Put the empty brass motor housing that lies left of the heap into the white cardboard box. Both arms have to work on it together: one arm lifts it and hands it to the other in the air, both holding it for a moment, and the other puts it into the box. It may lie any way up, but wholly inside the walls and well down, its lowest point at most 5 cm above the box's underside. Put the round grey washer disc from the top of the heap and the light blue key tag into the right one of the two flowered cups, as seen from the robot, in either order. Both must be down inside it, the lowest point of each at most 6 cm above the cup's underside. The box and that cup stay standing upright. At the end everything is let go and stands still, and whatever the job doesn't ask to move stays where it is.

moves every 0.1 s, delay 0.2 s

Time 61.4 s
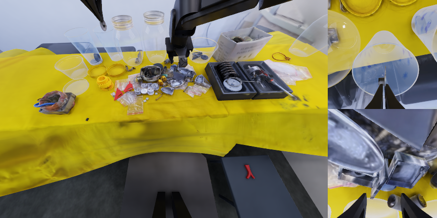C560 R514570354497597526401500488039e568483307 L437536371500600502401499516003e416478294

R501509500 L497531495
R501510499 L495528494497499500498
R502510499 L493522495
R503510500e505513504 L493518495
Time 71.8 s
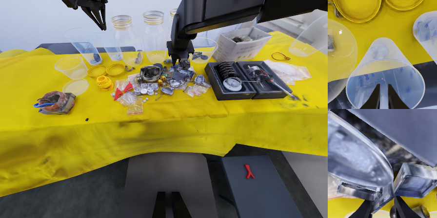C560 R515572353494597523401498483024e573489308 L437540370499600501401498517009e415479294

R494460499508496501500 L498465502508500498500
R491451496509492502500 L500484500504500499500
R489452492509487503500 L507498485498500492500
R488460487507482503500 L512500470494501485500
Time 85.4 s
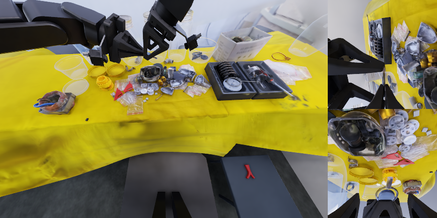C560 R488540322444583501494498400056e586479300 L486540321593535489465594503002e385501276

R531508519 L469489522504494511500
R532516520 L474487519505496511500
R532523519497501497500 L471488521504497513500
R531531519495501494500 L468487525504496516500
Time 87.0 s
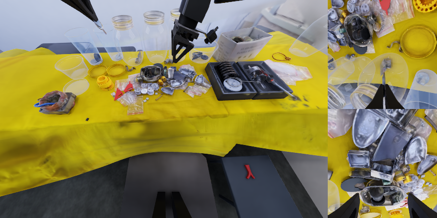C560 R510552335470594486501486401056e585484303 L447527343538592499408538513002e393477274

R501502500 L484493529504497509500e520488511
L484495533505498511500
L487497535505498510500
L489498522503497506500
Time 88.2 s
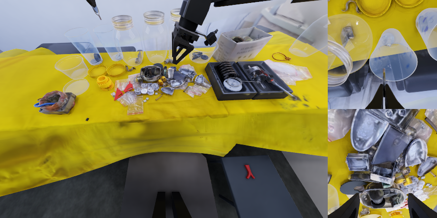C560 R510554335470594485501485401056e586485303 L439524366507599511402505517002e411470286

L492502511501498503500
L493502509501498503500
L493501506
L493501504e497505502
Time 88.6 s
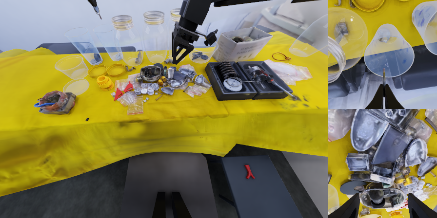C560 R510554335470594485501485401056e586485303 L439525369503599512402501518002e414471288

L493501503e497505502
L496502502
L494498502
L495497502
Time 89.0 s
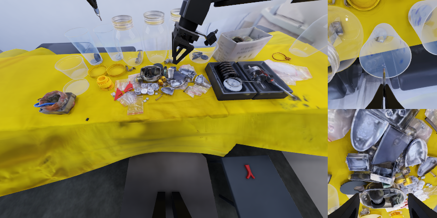C560 R510554335470594485501485401056e586485303 L438526370501599512402499517002e414472289

L496498501
hold
hold
R497507499497502494500 L499513499493500501500
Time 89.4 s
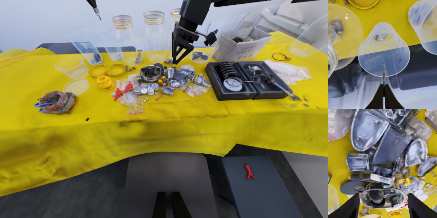C560 R510554335470594485501485401056e585485303 L437525371501599513401499516002e414472289

R494514499494504489500 L499527498486500502500
R490517498494503488500 L499538502491499502500
R491520496495502489500 L506537503
R496514498497502493500 L503525498
R499511499498501496500 L504523496
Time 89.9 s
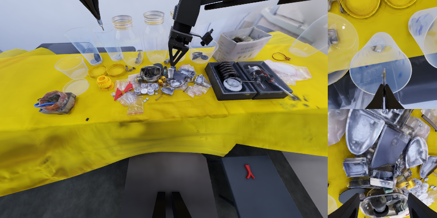C560 R508557335479596481494479402056e579485305 L436535371500600502401500515002e416477293

R499510498 L504523497
R499510497 L502524496497502500500
R499509496 L500521495
R498509496 L499516497e494510502
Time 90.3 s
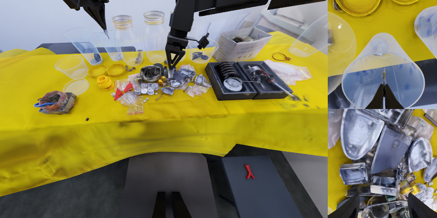C560 R507560335482596479491477403056e576487306 L437543372500600502401500515002e416480295

R499509496 L499513496
R499509495 L501512496
R499508495 L501509496
R499508495 L501508497
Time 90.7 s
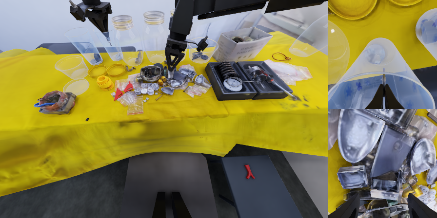C560 R507562335482596479491477403056e576488307 L436549371499600501401499515002e415484297

R499508496e499506503 L501510496
R499508496e499506503 L501510496
R497505495 L500507496
R498499497 L500504496
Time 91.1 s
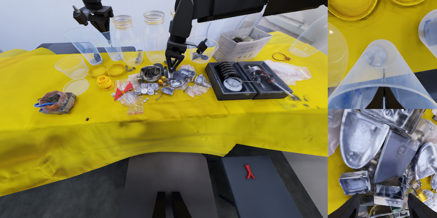C560 R508565335484596479490477403056e576489307 L436552371499600501401499516002e415485297

R498499497500499500495 L500502497500500500514
R498499497500499500495 L500502496500500500507
R498499497500498499490 L500502496
R498499497500499499490 L499501497
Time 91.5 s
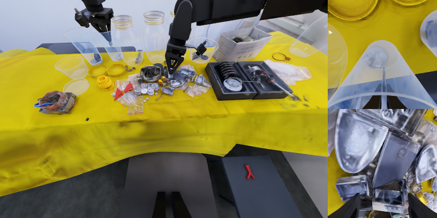C560 R507566335484596478490476403053e576490308 L436553371499600501401499515008e415486297

R498499498501499500490
R498498498500499500490
R499498499500499500490
R499498500500500500490
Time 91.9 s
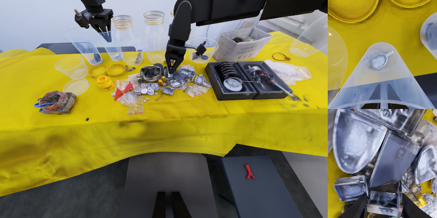C560 R507566334484596479490477403038e576490308 L436553371499600500401499515008e415486297

R500498500500500500495
R499499500500500500495
R500499500500500500495
R500499500500500500505
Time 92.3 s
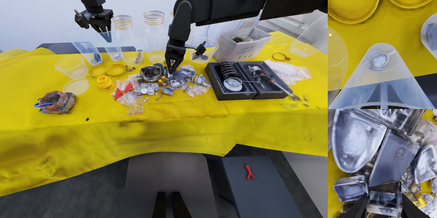C560 R507566334484596479491477403037e576490308 L436553371499600500401499515008e414485297

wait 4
R501487500 L500481500
R502474500 L500462500
R504473504502503500500 L500453503503500499500
R505475508503507501500 L502450505506500499500
R506484505502506501500 L501463504504499499500
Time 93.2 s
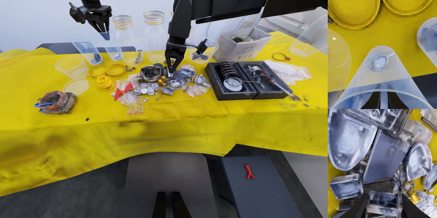C560 R507563333485596476490475404037e576489307 L436548369499600498401499517008e414483296

R508490505502510501500 L501465503506499498500
R508491505502515501500 L500461503508499498500
R508492503501512501500 L500462501508499498500
R509494503501511500500 L501471487505500499500
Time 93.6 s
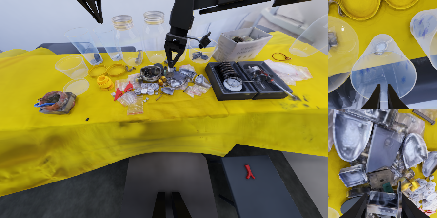C560 R507558334482596480478476405037e578485305 L436534370500600505401499516008e414477292

R509496505501513500500 L502481472
R510496504501513500500 L503483467501502499500
R512496505501516500500 L503488481
R512497506501518500500 L504495492
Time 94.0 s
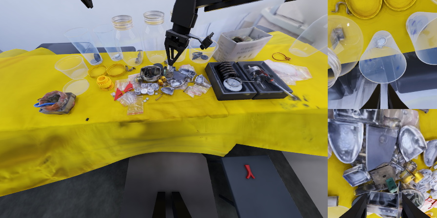C560 R508557335477596484462476411037e581483304 L436524364501599511401499514008e409472285

R513497506501518500500e517500494 L503498499e505494499
R513497506501519500500e517502495 L503499500e505494500
R510497504501519502500 L502496500
R508498503501518501500 L503496501
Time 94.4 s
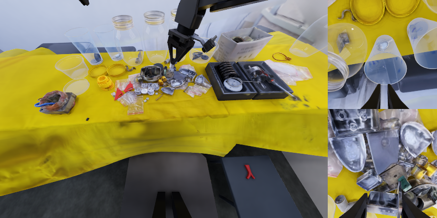C560 R512557338475597492438478424037e584482302 L436522361503599512401501515008e406470281

R508499502500518501500 L503496500
R509496504501519501500 L503497501
R510494506502519501500 L503497501
R508492506502518501500 L502499501
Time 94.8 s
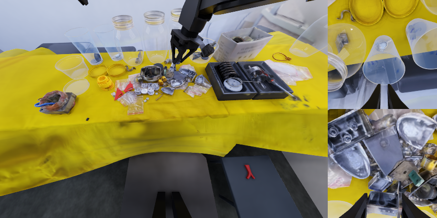C560 R514559339474596499419477445037e587482301 L436522361503599512401501515008e406469281

R508492506502518501500
R508492507502518502500e510504498
R508493507502518502500e510506499
R507496506501519503500
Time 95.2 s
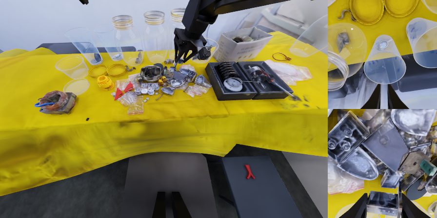C560 R517559341475597508407478470037e588482301 L436521361502599512401500516008e407469281

R508502503500519501500
R508504503499519501500
R506504503499518502500
R504504505500519503500
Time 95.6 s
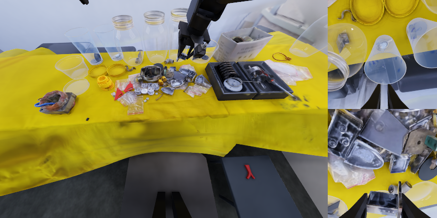C560 R520557344478596518402478497037e590484301 L436521361502599512401500516008e407469281

R503511504500511502500
R502516505499503502500
R506517505
R507513505
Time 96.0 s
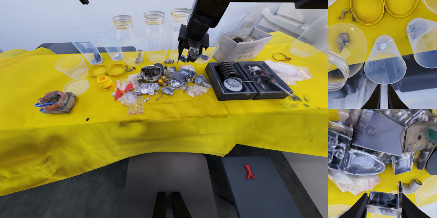C560 R520560344480596521404477514037e591491303 L436521361502599512401500516008e407469281

R507512504
R506511504
R507512504
R507512504e502502500
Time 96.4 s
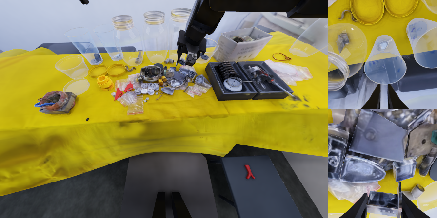C560 R519563344479595521404476514037e591493304 L436521361502599512401500516008e407469281

R507511504e502501500
R509510503
R509510503
R509510502
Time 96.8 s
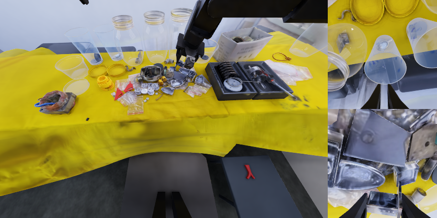C560 R519565345477595522404474513037e591494304 L436521361502599512401500516008e407469281

R510510501
R509510501
R509510501
R509509501
R509509500
R508509500
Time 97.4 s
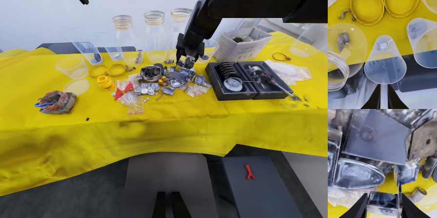C560 R519565345477595522404474514037e591494304 L436521361502599512401500516008e407469281

R508509500
R508509500
R508508499
R508508499
R508508499
R507508499
R507508499
R507508499
R507508499
R506508499
R506508499
R506508499
R506508498
R506508498
R506508498
R506508498
R507504498
R508500498
R509496499
R509492499
R506493501
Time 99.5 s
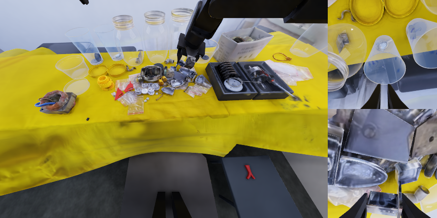C560 R520566345478595522404475515037e591494304 L436521361502599512401500516008e407469281

R499492503503500501500
R498495502
R497495502
R497498501
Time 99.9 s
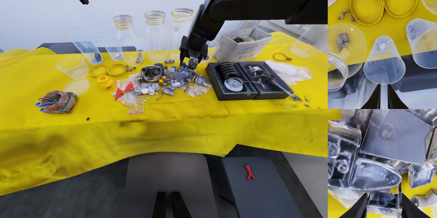C560 R523567345481596521404477517037e592494304 L436521361502599512401500516008e407469281

R497501500
R497499500
R497495500
R497495500
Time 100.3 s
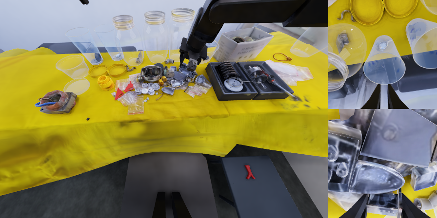C560 R523569345481596521404477517037e592495304 L436521361502599512401500516008e407469281

R497495500
R497495500
R497495500
R498495500
R499497500
R499497500
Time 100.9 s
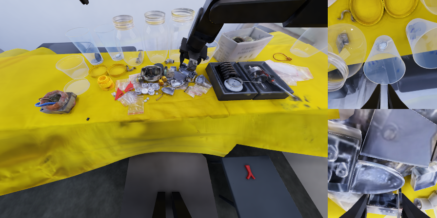C560 R523569345481596521404477517037e592495304 L436521361502599512401500516008e407469281

R498497500
R498498500
R499498500
R499497500
R499498500
R499498501
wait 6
R500500500
R500500500500500500516
R500500500500500500516
R500500500500500500511
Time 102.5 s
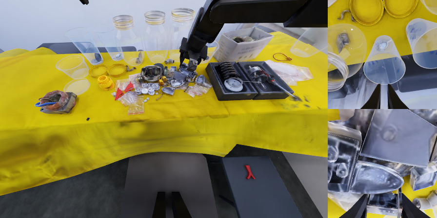C560 R523569345480596522404477517039e592495304 L436521361502599512401500516008e407469281

hold
hold
hold
hold
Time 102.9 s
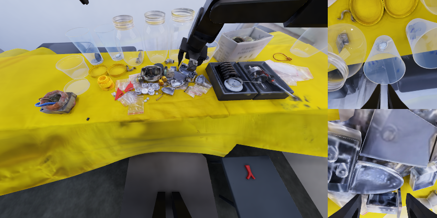C560 R523569345480596522404477517052e593495304 L436521361502599512401500516008e407469281

R502491498
R503482496
R505468495
R506455496
R505444498503500501500
R505445496
R504466498
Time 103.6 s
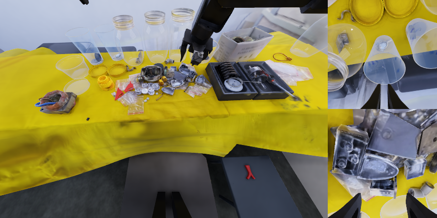C560 R525559342480596520404477517052e594490301 L436521361502599512401500516008e407469281

R502484501
R502496499e499492497
R502497499
R504497501
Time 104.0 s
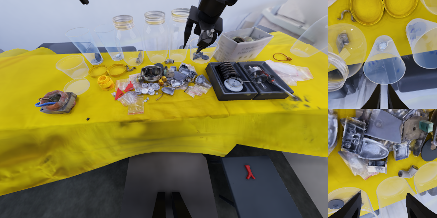C560 R525548342479595521404475516052e595482298 L436521361502599512401500516008e407469281

R504495501
R502496500
R502498500
hold
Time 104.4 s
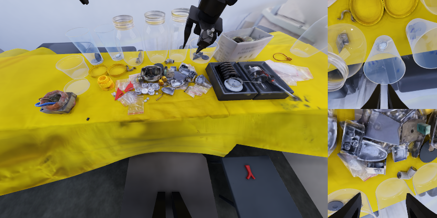C560 R525548342479595521405475516052e595482297 L436521361502599512401500516008e407469281

hold
hold
hold
hold
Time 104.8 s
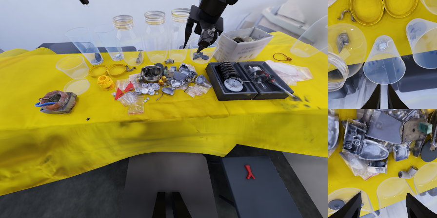C560 R525548342479596521404476517052e595481297 L436521361502599512401500516008e407469281

hold
hold
hold
hold
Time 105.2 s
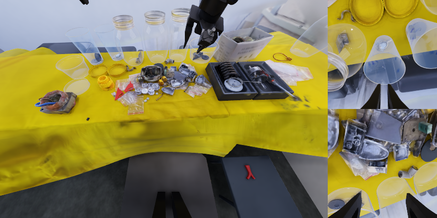C560 R525548342479596521404476517052e595481297 L436521361502599512401500516008e407469281

hold
hold
hold
hold
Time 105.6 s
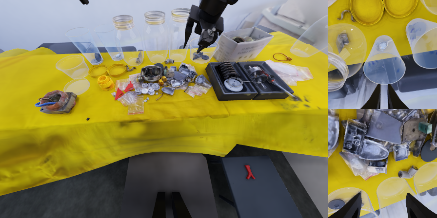C560 R525548341479596521404476517052e595481297 L436521361502599512401500516008e407469281

hold
hold
hold
